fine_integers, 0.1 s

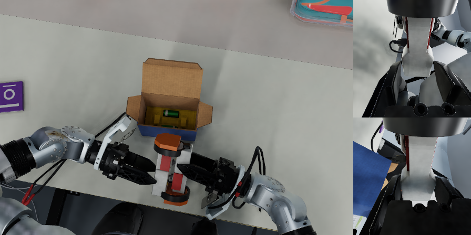R 218 -9 139, 7 99 10, -55 -5 83, 42. L 181 44 117, -6 -99 -13, -54 -7 84, 42. Camera 115 -26 899, 24 7 -97, 28 -96 0
21815,-938,13907,-4573,17785,19305,4188,18108,4355,11723,16293,-5325,3779,4198

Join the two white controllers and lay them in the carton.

21573,-930,13764,-4527,17844,19356,2755,18265,4333,11859,16259,-5319,3891,2832
